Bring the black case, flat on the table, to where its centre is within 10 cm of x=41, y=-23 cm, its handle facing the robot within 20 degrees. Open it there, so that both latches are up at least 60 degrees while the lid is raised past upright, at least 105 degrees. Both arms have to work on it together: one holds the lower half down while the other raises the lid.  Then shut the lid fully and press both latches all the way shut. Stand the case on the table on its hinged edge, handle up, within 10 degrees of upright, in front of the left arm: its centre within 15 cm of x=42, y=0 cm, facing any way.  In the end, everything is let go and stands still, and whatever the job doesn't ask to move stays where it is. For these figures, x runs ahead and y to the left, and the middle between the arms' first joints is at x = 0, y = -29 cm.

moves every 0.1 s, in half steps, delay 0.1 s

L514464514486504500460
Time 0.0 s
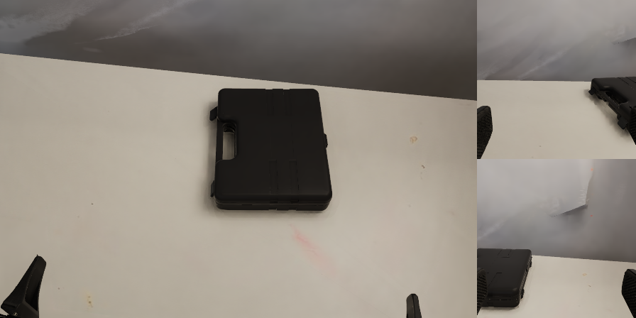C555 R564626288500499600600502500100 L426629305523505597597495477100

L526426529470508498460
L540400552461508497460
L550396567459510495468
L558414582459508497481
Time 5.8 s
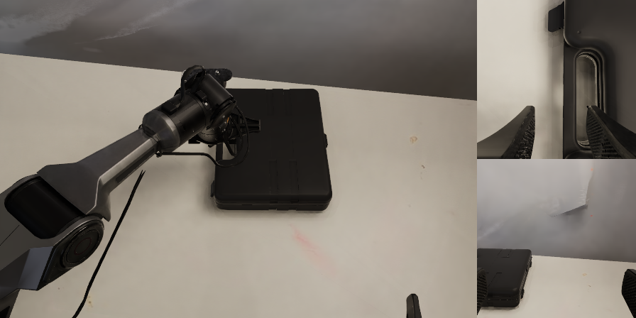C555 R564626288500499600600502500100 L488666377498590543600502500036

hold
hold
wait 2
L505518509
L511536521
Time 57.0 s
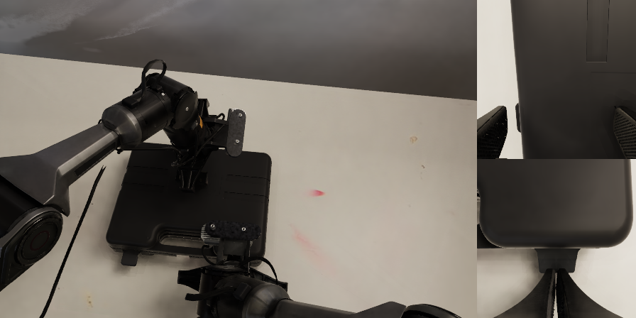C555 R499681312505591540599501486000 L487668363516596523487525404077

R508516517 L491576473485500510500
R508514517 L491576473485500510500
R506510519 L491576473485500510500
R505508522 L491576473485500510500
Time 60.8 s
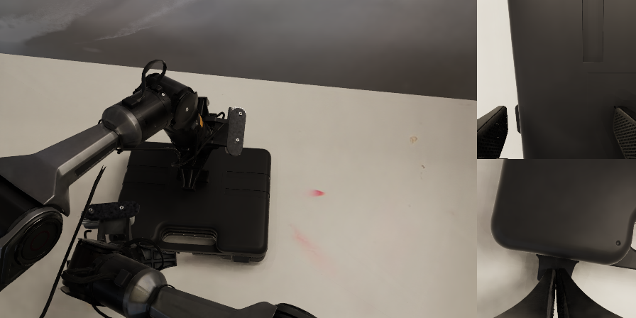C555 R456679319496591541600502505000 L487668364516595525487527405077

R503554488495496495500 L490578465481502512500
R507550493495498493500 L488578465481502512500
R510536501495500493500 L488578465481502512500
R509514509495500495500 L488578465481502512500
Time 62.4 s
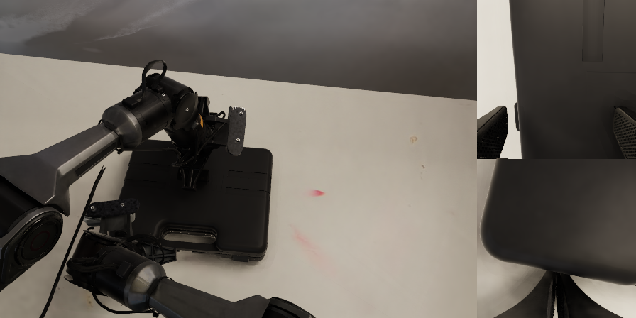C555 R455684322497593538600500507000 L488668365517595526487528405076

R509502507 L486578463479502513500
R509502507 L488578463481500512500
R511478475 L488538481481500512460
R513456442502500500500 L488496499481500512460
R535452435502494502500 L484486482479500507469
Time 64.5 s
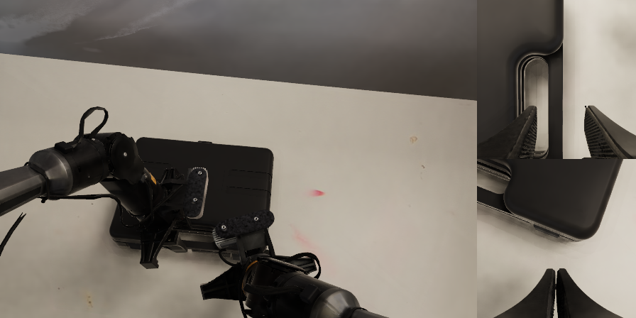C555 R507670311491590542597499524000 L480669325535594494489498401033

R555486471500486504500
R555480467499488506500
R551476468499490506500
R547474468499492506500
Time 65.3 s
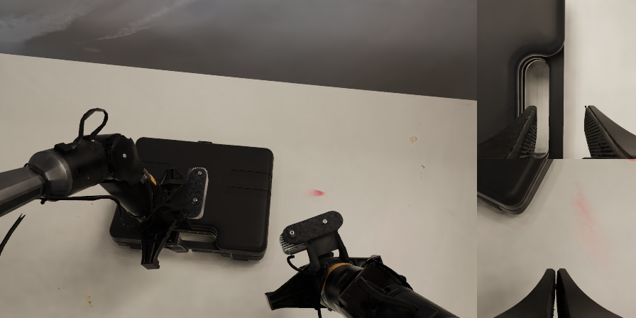C555 R528662307486589544595500531000 L480669325536593494489498401033

R511488473496496502500
R507492475494496503500
R503494475494496503500
R499496476494496503500
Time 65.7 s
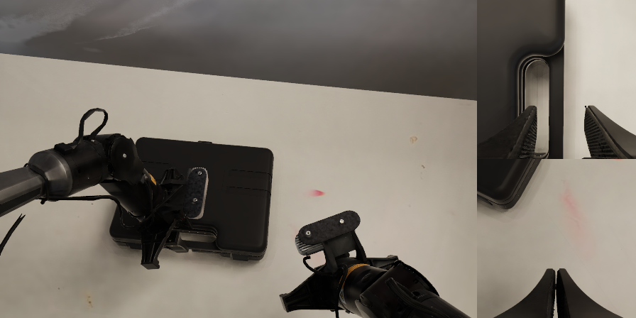C555 R532660306486589544595499531000 L480669325536593494489498401033

R499496476496498504500
R499494478496498504500
R495496478496498504500
R490500481496496504500
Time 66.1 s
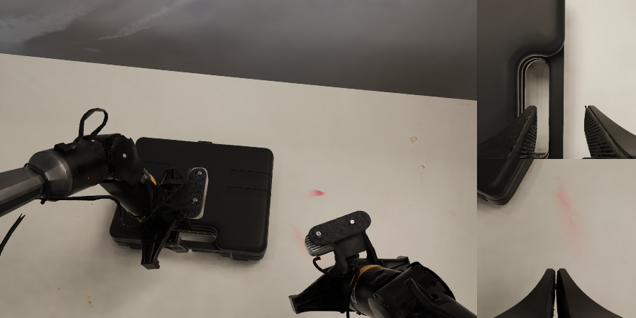C555 R535658305486589544595499531000 L480669325536593494489498401033

R486502482496496504500
R484504482494496503500
R482504482496498504500
R482502484
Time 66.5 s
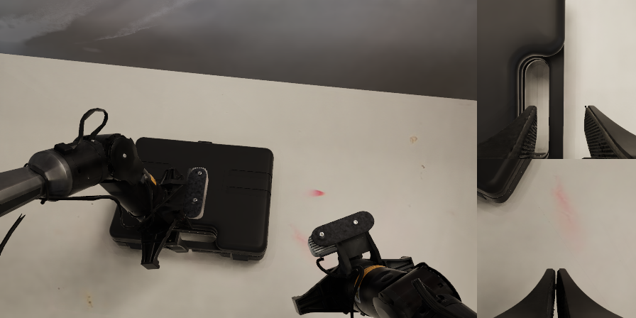C555 R535658305486589543595499531000 L480669325536593494489498401033

R484502488
R487502491
R491502495
R496500496
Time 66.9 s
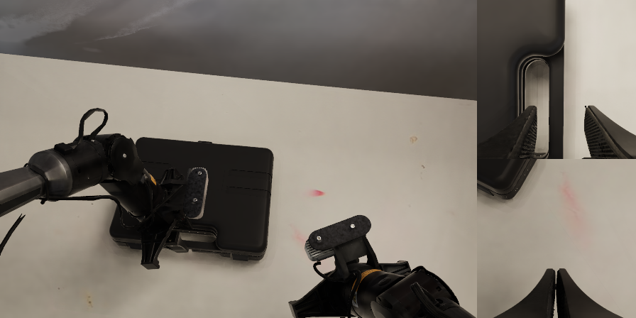C555 R534658303485589542595501532000 L480669325536593494489498401033

hold
hold
hold
hold
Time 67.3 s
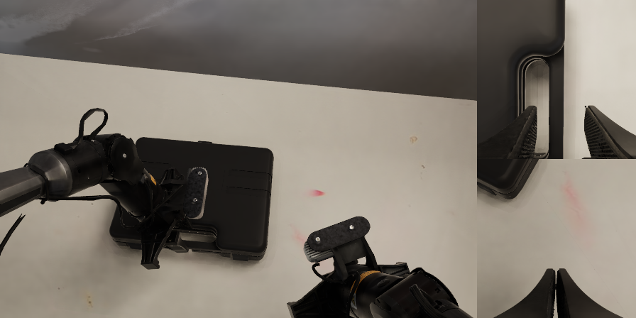C555 R533658303484589542595502532000 L480669325536593494489498401033

L508518497
L514532496500502500500
L518542496
L513534494
L511532493
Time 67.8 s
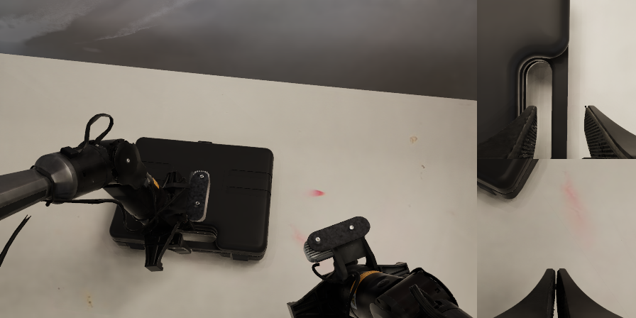C555 R533658303484589542595502532000 L481673325536593495490499401033

L509528495
L507530495
L507530495
L507528495
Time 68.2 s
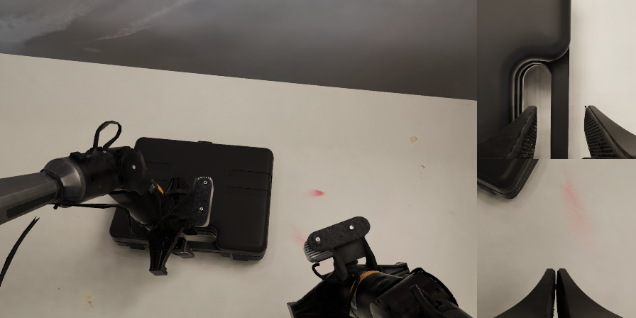C555 R533658303484589542595502532000 L482676325536593495490499401033

L507526495
L507526493
L505522493
L505518495
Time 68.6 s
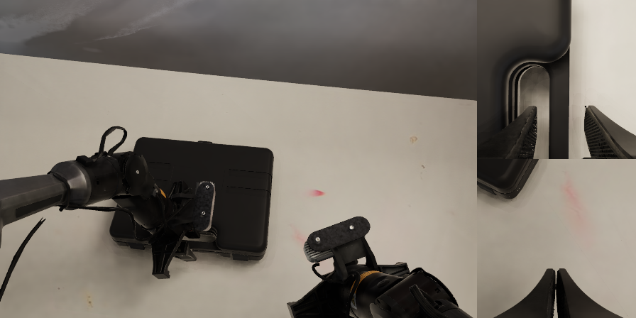C555 R533658303484589542595502532000 L483679325536593495489499401033

L504512498
L504510498
L502510498
L502510498
L502508500
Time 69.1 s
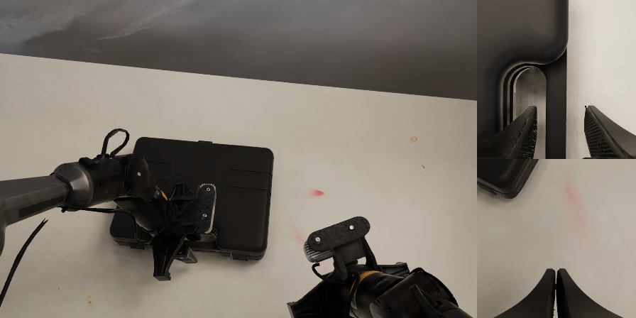C555 R533658303484589542595502532000 L483680324536593494489498401033

L502506500
hold
hold
hold
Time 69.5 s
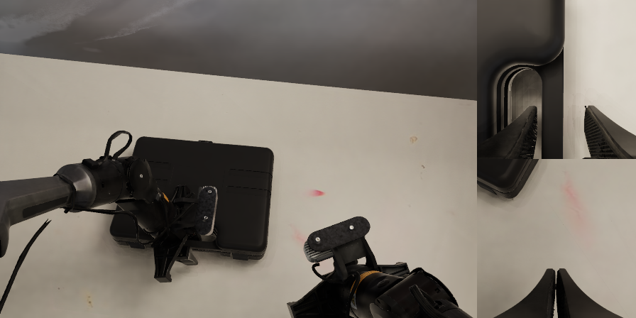C555 R533658303484589542595502532000 L483681324536593494489498401033

hold
L500500502500500500468
L500500502500500500467
L500498498498502500481
L499498494498502500488
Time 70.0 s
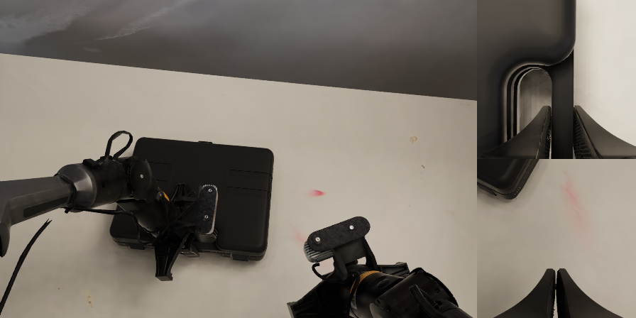C555 R533658303484589542595502532000 L483681325536593496489500401013

L500498496498500500488
L500498496498500500488
L500498496
L500498496
L491498507498486500490
L482498518498470500490
L475498529498454500490
L468500536498442500490
L463500543498436500490
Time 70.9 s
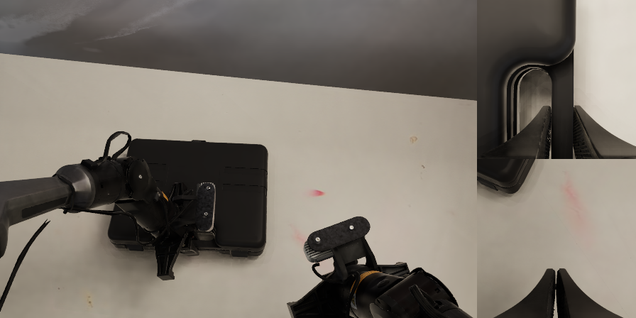C555 R533658303484589542595502532000 L483681327536593499498499400013

L461498545498436500490
L459500545500436500490
L459500543500436500490
L459500543500436500490
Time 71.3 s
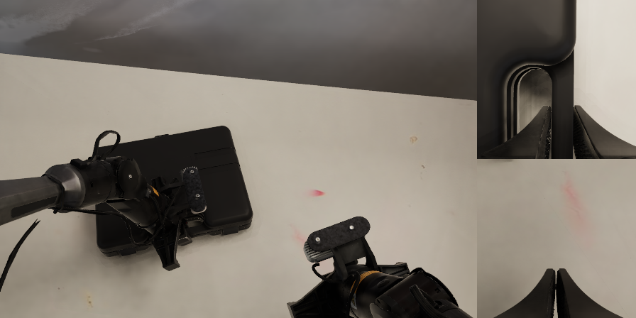C555 R533658303484589542595502532000 L478681333534594508526499403013

L459500543500436500490
L459500543500436498490
L459500543500438498490
L459500541500438498490
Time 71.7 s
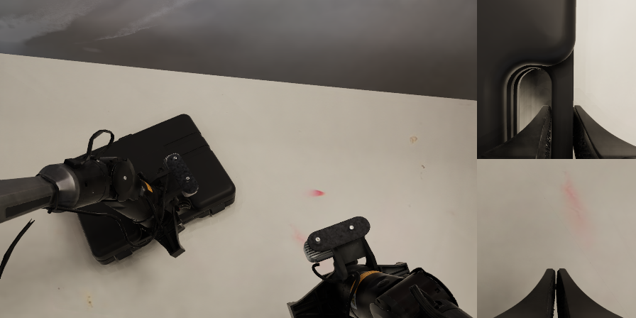C555 R533658303484589542595502532000 L473681339529594517552500414013

L459500541500438498490
L461500541500436498490
L461500543502436498490
L463496543502438496490
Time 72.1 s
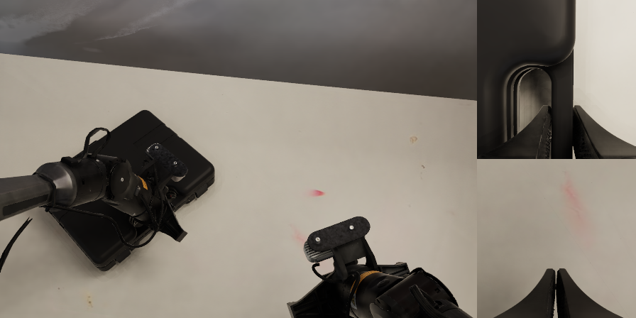C555 R533658303484589542595502532000 L468681344522594525574500432013

L465492544501440494490
L465484544499442490490
L467476546498442486490
L469468544498442482490
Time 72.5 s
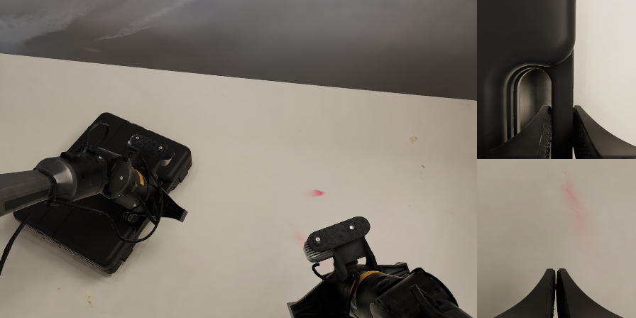C555 R533658303484589542595502532000 L463681349515595529590499456013

L471466542498444482490
L470464540500444482490
L470462540500444480490
L473458541503444477490
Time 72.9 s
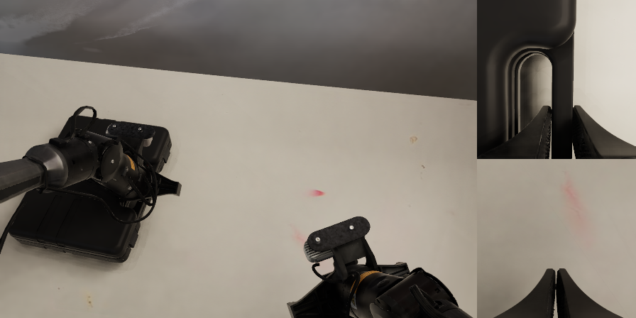C555 R533658303484589542595502532000 L458677354513595530598493482013

L475452543505444477490
L477450541507444475490
L477446541509444475490
L477442543511446473490
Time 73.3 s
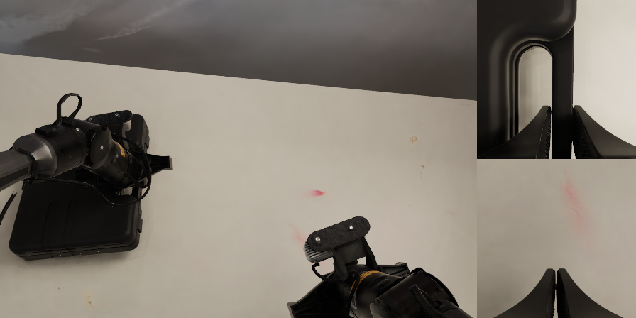C555 R533658303484589542595502532000 L454674358512594533598484509013

L477438545513448472490
L477434545515448472490
L479430545519450470490
L481426545523452469490
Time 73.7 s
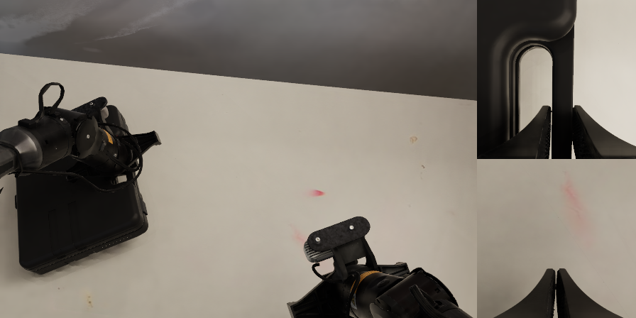C555 R533658303484589542595502532000 L450669362512592538591474533013

L481424547525452469490
L481420547528454466490
L483418544532454466490
L481416545536458468490
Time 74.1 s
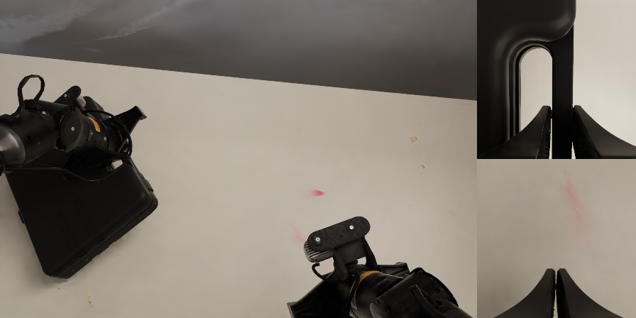C555 R533658303484589542595502532000 L447661366514587547576460552013

L483414544538462465490
L485412544542466465490
L485408544546470462490
L487404544550472462490
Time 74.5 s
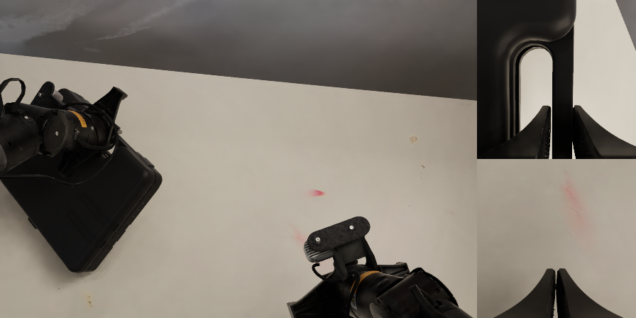C555 R533658303484589542595502532000 L443654370515579560558444559013

L489400542552474462490
L491398541554476461490
L493394539556480461490
L492394535558482461490
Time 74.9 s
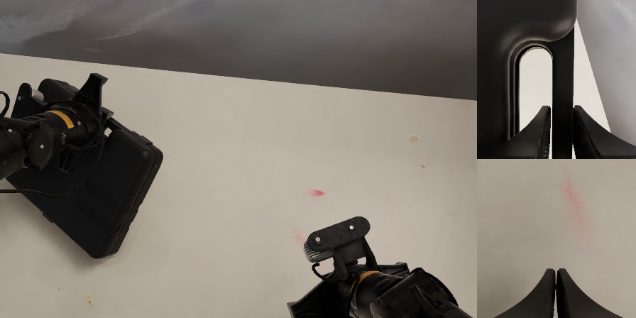C555 R533658303484589542595502532000 L441646373517564575541426554014

L494396533558484459490
L493400529560488463490
L495404525560490463490
L494412521562494462490
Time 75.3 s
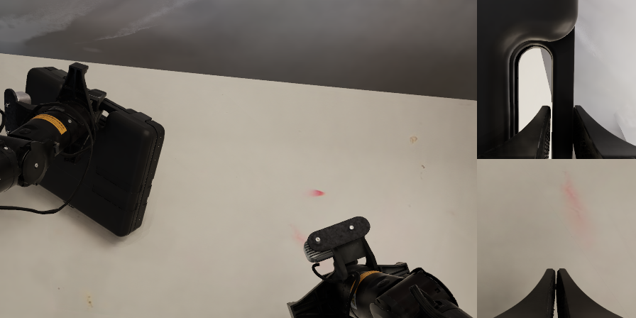C555 R533658303484589542595502532000 L440639377519543588524411539014

L496422517562494462490
L495432513560496463490
L499442508558498465490
L498460504545498473490
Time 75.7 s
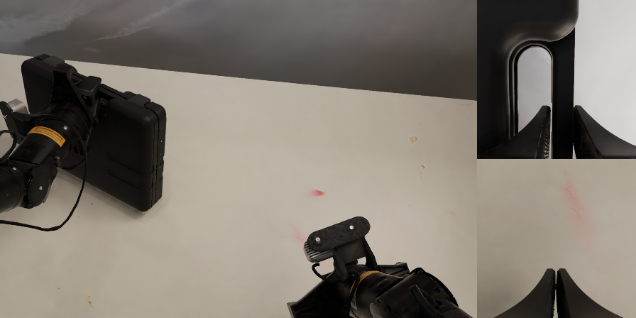C555 R533658303484589542595502532000 L440633380521517596508402516014

L498474502530500480490
L496484500518500486490
L496488498513500490490
L498494498511500491490
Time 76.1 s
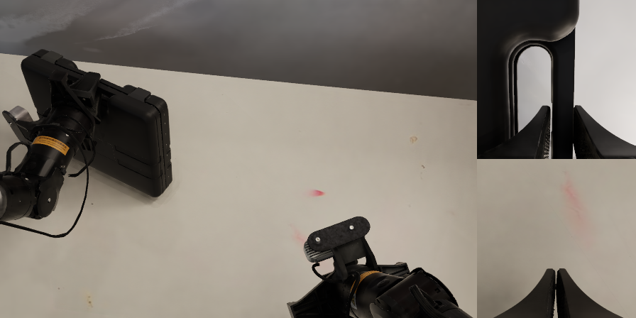C555 R533658303484589542595502532000 L440632381521503598501400503014

L498500496509500491490
L498506496507500493490
L498510496505500493490
L498510496503500494490
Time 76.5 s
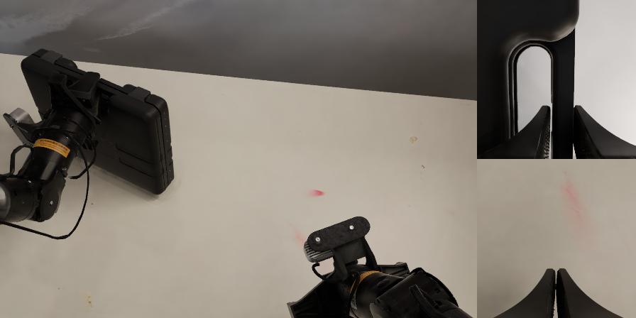C555 R533658303484589542595502532000 L440632381521499598500400499014

L498510496
L498510496
L498510496
L498510496
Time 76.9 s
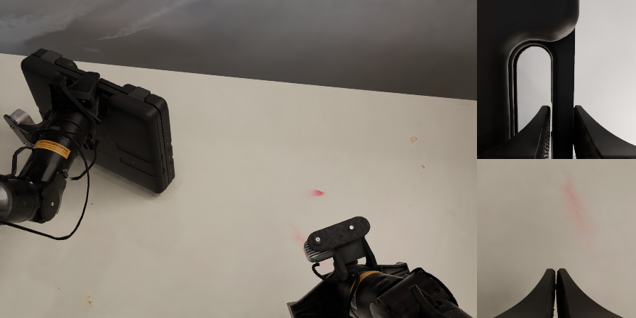C555 R533658303484589542595502532000 L440632381521498598499400498014

L498510498
L498510498
L500508500
L500508500
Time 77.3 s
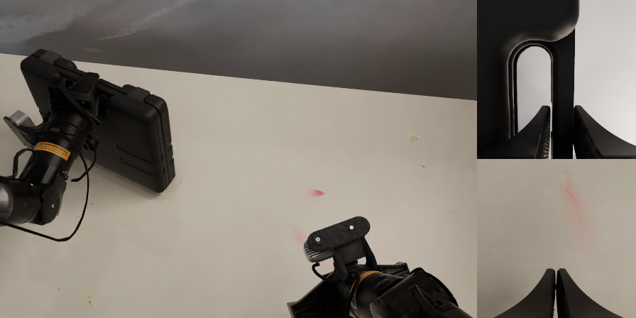C555 R533658303484589542595502532000 L440632381521496598498400497014

L500508500
R500500500500500500540 L500504500496500498517
R500500502500500500540 L502498500496500498517
R500500500500500500529 L502498500496500500514
R500500500500500500508 L500506500497500510500
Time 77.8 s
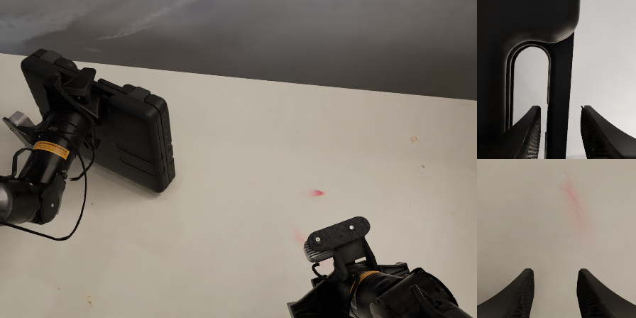C555 R533658303484589542595502532035 L440631381520495598492400497028

L499508490497500512500
L498508482497500512500
L493508461497500512500
L491508443497500512500
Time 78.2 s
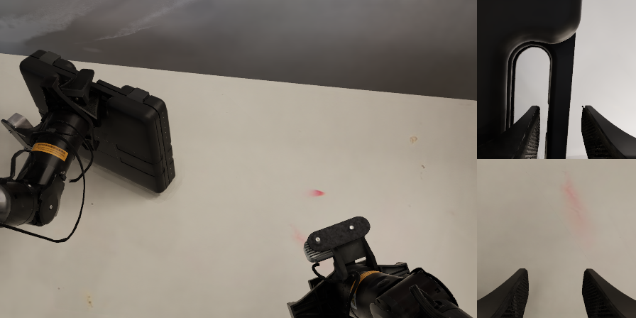C555 R533658303484589542595502532039 L439631379520496598492400498029

L490506431493500513500
L492500432489502513500
L493490444490502515500
L497478454491502513500
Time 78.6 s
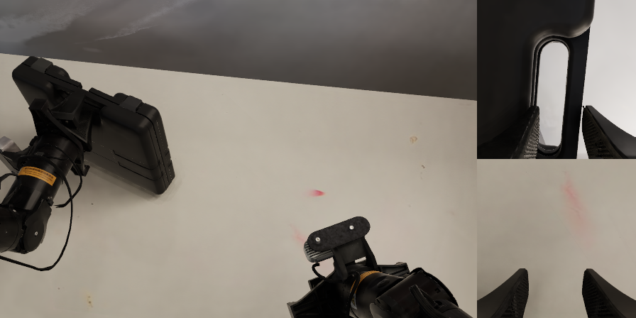C555 R533658303484589542595502532039 L436635369519504598493400505030

L498468464495502513500
L498460470499502512500
L501458476501502512500
L502460480503504512500
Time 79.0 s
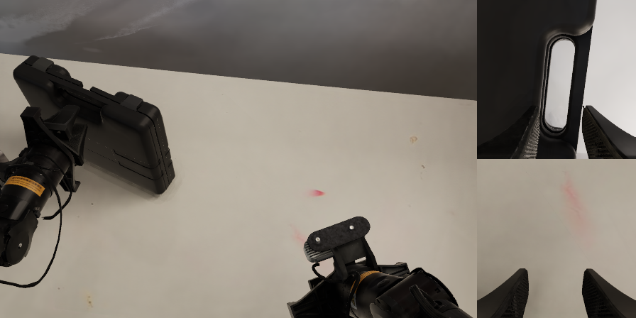C555 R533658303484589542595502532039 L435635363519513597495401514030

L504460481503504512500
L502460482505504511500
L502460482505504511500
L502462486505502509500
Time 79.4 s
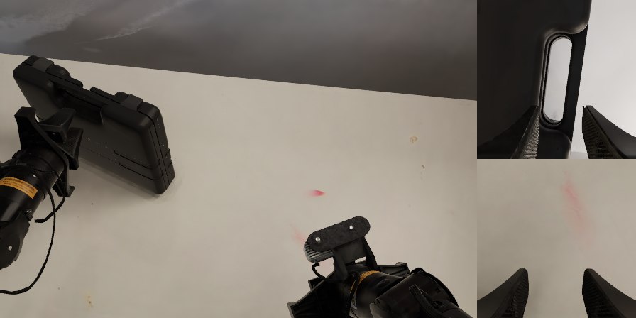C555 R533658303484589542595502532039 L435633360519517597496402519030

L503466492507502509500
L504468496509504509500
L504466498511504509500
L504466498513504509500
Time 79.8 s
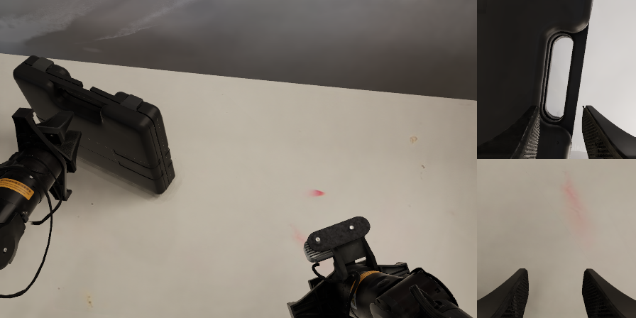C555 R533658303484589542595502532039 L434633358519520596496402521030

L504466498513502509500
L502470500511502509500
L502478502509502507500
L504484502506502503500
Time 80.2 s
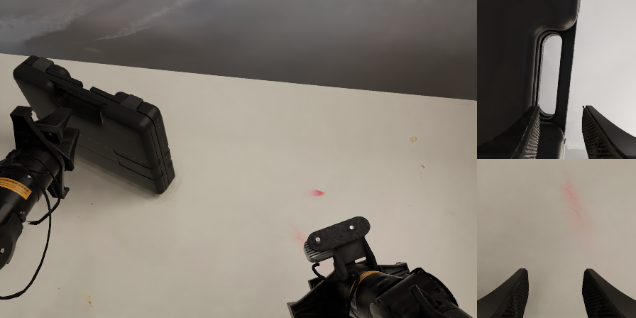C555 R533658303484589542595502532039 L434631358520518596499402518030

L502490502
L502490502
L502492502
L500496502
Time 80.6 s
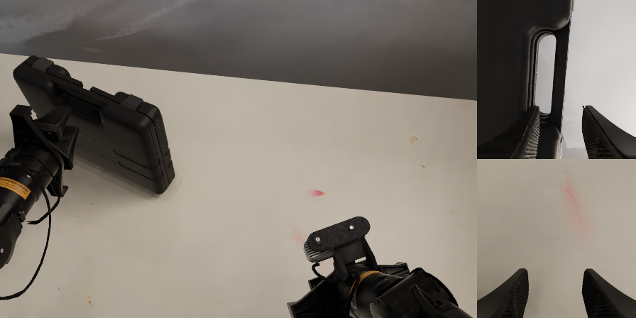C555 R533658303484589542595502532039 L435630358520516597500401517030

hold
hold
hold
hold
